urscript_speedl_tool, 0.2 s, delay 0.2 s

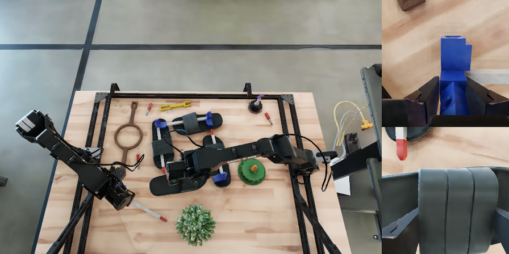R -7 937 229, -19 98 9, 96 17 24, 61. L -296 991 175, -2 100 0, 89 1 -45, 22. Camera 1054, 0 90 43, 100 0 0

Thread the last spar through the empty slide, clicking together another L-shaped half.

speedl(in_tool([-0.008, 0.007, 0.078, 0.01, -0.01, -0.02]), a=5) # right
rq_move(189) # right
speedl(in_tool([0.000, 0.000, 0.000, 0.01, 0.01, 0.00]), a=5) # left
rq_move(255) # left
